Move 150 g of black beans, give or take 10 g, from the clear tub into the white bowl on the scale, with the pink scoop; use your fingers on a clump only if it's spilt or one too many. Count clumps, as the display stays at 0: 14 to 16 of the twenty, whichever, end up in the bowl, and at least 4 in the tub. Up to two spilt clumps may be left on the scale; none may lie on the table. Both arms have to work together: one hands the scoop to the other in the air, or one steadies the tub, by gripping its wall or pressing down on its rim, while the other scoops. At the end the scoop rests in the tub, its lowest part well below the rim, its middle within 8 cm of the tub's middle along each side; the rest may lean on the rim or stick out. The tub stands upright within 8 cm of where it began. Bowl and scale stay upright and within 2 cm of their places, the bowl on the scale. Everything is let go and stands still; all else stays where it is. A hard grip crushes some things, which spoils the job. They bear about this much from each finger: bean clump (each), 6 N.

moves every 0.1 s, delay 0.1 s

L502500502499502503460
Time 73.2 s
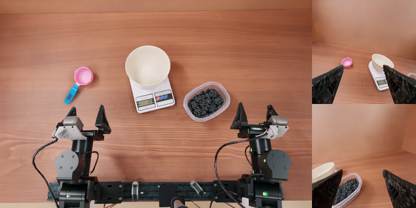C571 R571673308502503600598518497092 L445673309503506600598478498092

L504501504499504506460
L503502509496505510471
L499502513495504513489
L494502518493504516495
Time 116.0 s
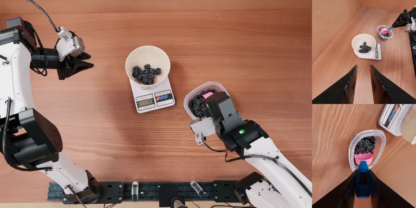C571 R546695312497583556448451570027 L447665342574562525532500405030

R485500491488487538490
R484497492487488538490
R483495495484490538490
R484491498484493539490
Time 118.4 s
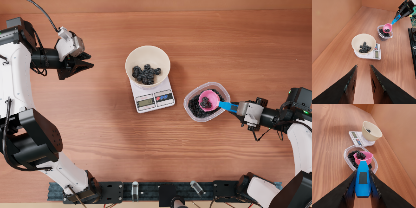C571 R557687312427552545526460588027 L447665342574562525532500405030

R498495502502499503490
R498498500
hold
hold
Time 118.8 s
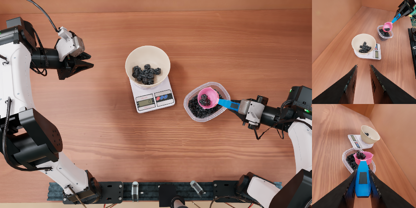C571 R556686312425548545527460587027 L447665342574562525532500405030

hold
hold
R499499501499502499490
R497497502497503499490
R490490505497505500490
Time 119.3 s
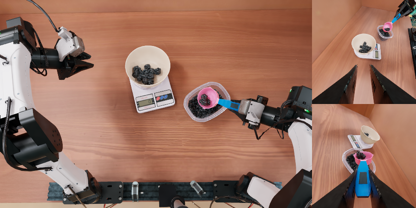C571 R556686313425548546528461587027 L447665342574562525532500405030

R485483508497506499490
R475480512496508500490
R469481516495510501490
R461485520493512502490
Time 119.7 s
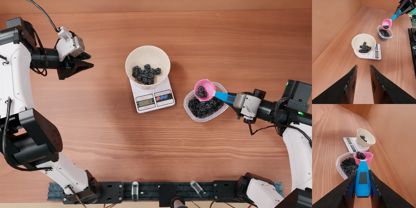C571 R549677319427546551528452583027 L447665342574562525532500405030

R456491522491514503490
R452498526490516504490
R453502529491517503490
R454509533491518503490
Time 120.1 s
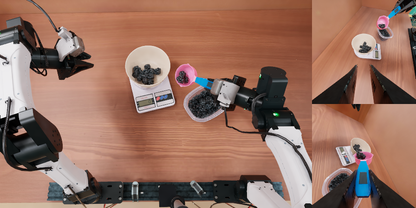C571 R530670327427543554532452581027 L447665342574562525532500405030

R455510537493519502490
R454505541497519501490
R453503542500519501490
R458506537502516497490
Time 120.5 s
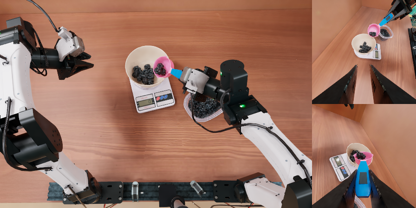C571 R511674337431544558540456580027 L447665342574562525532500405030

R463510532503513493490
R473510525505509486490
R478509520507506481490
R486505514509505475490
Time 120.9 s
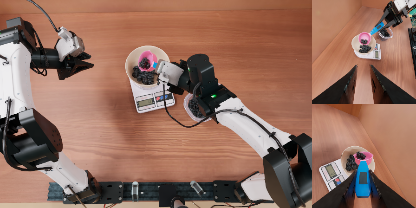C571 R499680343439552560538453580027 L447665342574562525532500405030

R489502511511504471490
R493498510513504469490
R494494511515504467490
R497493511515504466490
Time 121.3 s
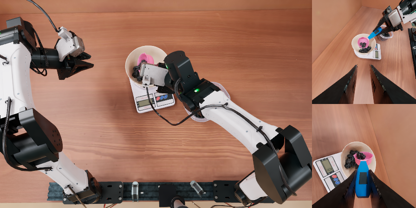C571 R494682343455565561520440578027 L447665342574562525532500405030

R498493511516504466490
R498493511516504466490
R498493509516504465490
R496493507516504465490
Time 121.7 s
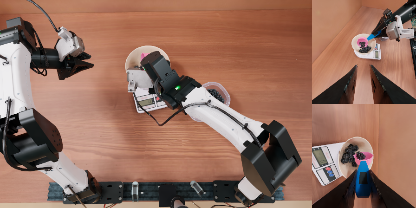C571 R491683344476571566496431572027 L447665342574562525532500405030

R495492506516504465490
R493491505516504465490
R492491505516504465490
R492491504516504468490
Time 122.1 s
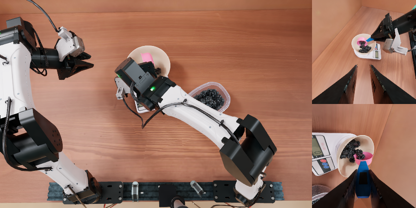C571 R486684343499570572470431566027 L447665342574562525532500405030

R493491503516504472490
R499487501513503480490
R503484499509502488490
R513475500505503496490
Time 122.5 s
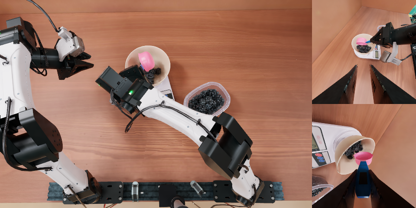C571 R483684343512564576455435562027 L447665342574562525532500405030

R520468501502503502490
R528458507497504512490
R535446515493505521490
R541445524489505529490
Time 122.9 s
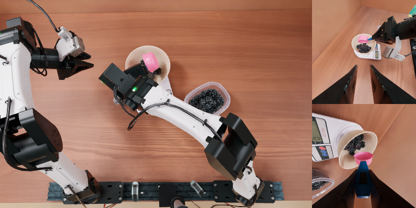C571 R489681343512569571457439567027 L447665342574562525532500405030

R539450527486503535490
R535463524486501536490
R529471520487499535490
R519478512491498527490
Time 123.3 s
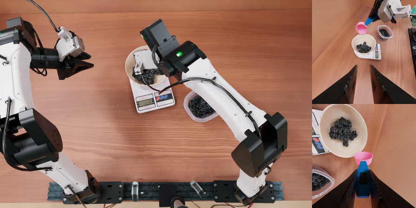C571 R507669355490581558486441580027 L447665342574562525532500405030

R512479507495499521490
R503480501499499513490
R499480498501499508490
R499480498503500504490
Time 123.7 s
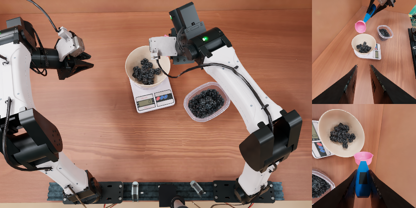C571 R510668357476583551494447584027 L447665342574562525532500405030

R501481499504501503490
R503482500504502502490
R504482500504503501490
R504484501504503501490
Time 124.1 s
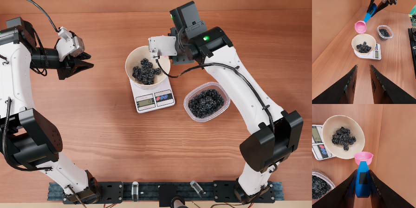C571 R509666356474582551494446584027 L447665342574562525532500405030

R504488501503502500490
R504495501
R503500502
R503502501
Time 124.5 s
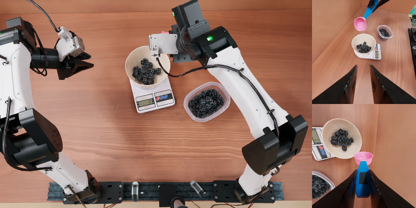C571 R510663356473580553496444583027 L447665342574562525532500405030

R502502501
R501502501
hold
hold
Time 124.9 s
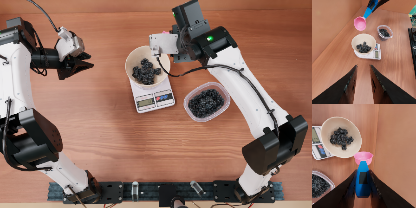C571 R510663357474580553496444583027 L447665342574562525532500405030

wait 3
R500502500
R500502500
R500502500
R500500493496501507490
R500499486492502513490
R512497474486505522490
R522494463482507528490
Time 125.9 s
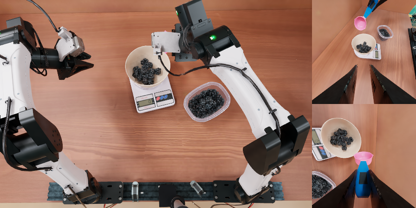C571 R513663355470581551504448585027 L447665342574562525532500405030

R533496455481509533490
R537499451482510535490
R534508450484509536490
R531512450487508535490
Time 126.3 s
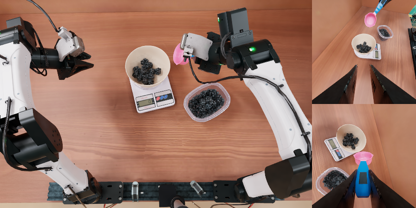C571 R530662343453576546532466588027 L447665342574562525532500405030

R527518448490504534490
R526520447494502533490
R525524446497501532490
R526527445500501531490
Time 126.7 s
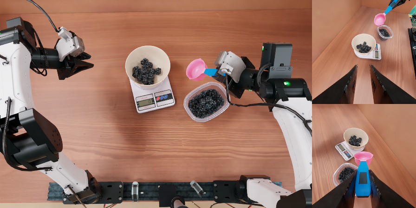C571 R545670328439562549551484584027 L447665342574562525532500405030

R523531449501503527490
R520534455502504524490
R512537467501503518490
R507540476500503513490
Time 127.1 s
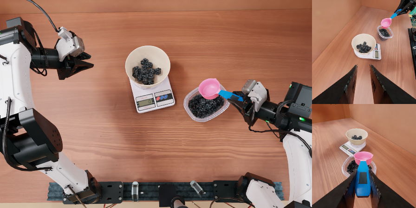C571 R557682315434548557565498576027 L447665342574562525532500405030

R498537485500499509490
R493538489499497507490
R491532491499496506490
R491528490499497505490
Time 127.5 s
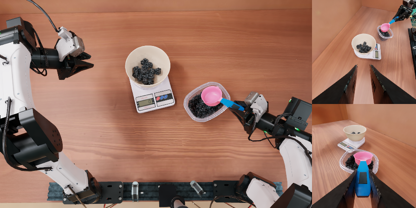C571 R559693313433545559566499575027 L447665342574562525532500405030

R491520490499497505490
R491515490499497505490
R491510491499497505490
R491507491499497505490
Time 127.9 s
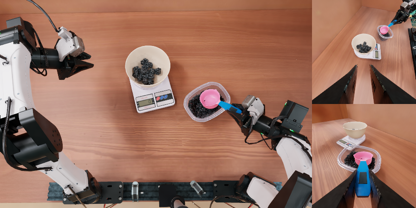C571 R559697313433545559566499575027 L447665342574562525532500405030

R491506491499497505490
R491506491499497504490
R492506491499497504490
R492506491499497504490
R493504493499498504490
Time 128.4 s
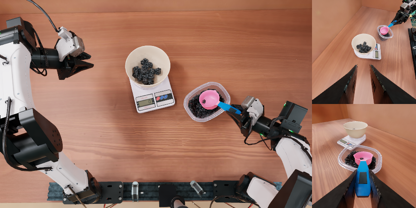C571 R558698312432544558565501576027 L447665342574562525532500405030

R495503496
R498502498
hold
hold
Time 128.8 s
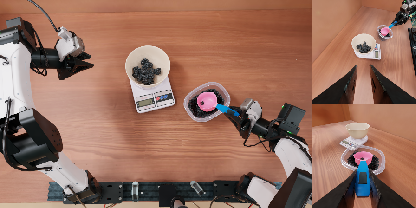C571 R557698311430543558564502577027 L447665342574562525532500405030

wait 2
R500501499500500500530
R500501499500500500530
R500500500500500500523
hold
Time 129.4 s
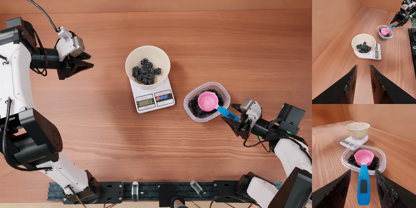C571 R557699311430543557564503577055 L447665342574562525532500405030

hold
hold
R500498500502498499500
R500496500505497498500
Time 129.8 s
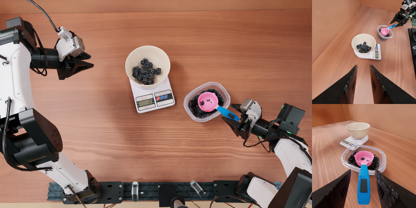C571 R557699311430543557564503577055 L447665342574562525532500405030

R503492498507496496500
R508488496508496496500
R515481495509496494500
R521474496512497492500
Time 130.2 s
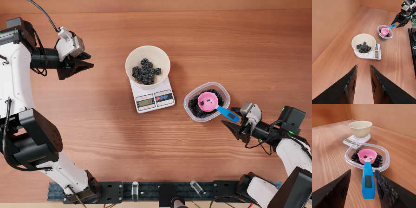C571 R557699307429544555563505578055 L447665342574562525532500405030

R524471496513497491500
R525470495513497491500
R525466494512496491500
R524465494511496491500
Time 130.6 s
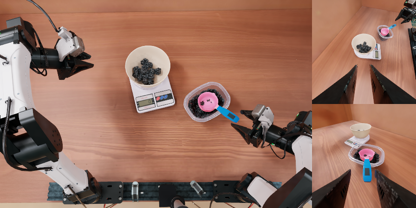C571 R564690302429544555563506577055 L447665342574562525532500405030

R523465495510497492500
R522466494508498493500
R518473496505500496500
R514480498503500497500
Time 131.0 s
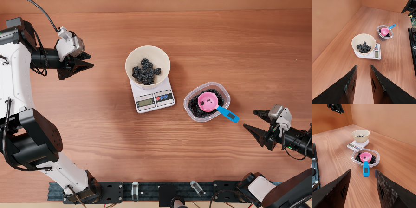C571 R569678299429542557564504577055 L447665342574562525532500405030

R509489499502500497500
R507495500502499496500
R505498500501499496500
R504498500500499497500
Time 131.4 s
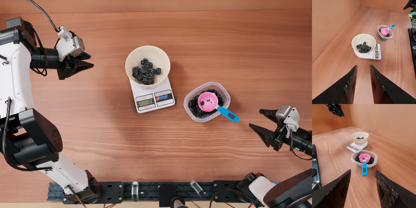C571 R571676299429541558564503577055 L447665342574562525532500405030

R504498500
R504498501
R503499500
hold
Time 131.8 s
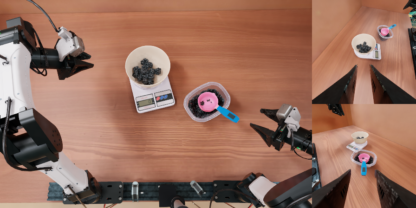C571 R572676299430542557564502577055 L447665342574562525532500405030

hold
hold
hold
hold
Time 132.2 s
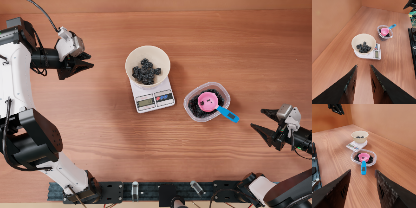C571 R572676299430543557564502577055 L447665342574562525532500405030

hold
hold
hold
hold
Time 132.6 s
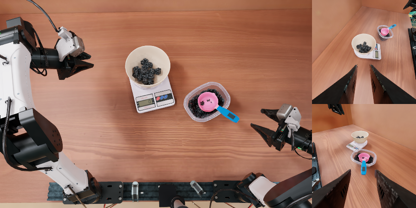C571 R572676299430543557564502577055 L447665342574562525532500405030

hold
hold
hold
hold
